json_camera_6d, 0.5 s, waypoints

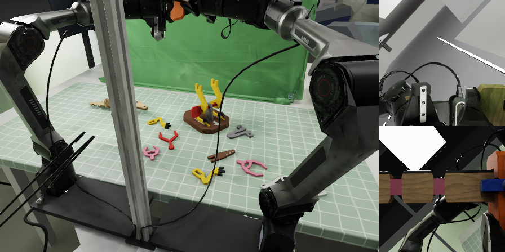R -28 -305 570, -86 -32 39, 34 20 92, 8. L 0 -324 647, 100 0 -8, 2 -98 21, 24. Camera 531, 0 -84 -54
{"right": {"position": [-0.028, -0.305, 0.570], "rotation": [0.375, -0.924, 0.067, 0.340, 0.204, 0.918], "gripper": 0.008}, "left": {"position": [0.000, -0.324, 0.647], "rotation": [0.077, 0.213, 0.974, 0.017, -0.977, 0.212], "gripper": 0.024}}

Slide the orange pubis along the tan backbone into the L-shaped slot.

{"right": {"position": [-0.027, -0.306, 0.572], "rotation": [0.373, -0.925, 0.073, 0.342, 0.210, 0.916], "gripper": 0.023}, "left": {"position": [0.000, -0.324, 0.647], "rotation": [0.082, 0.213, 0.974, 0.017, -0.977, 0.212], "gripper": 0.000}}
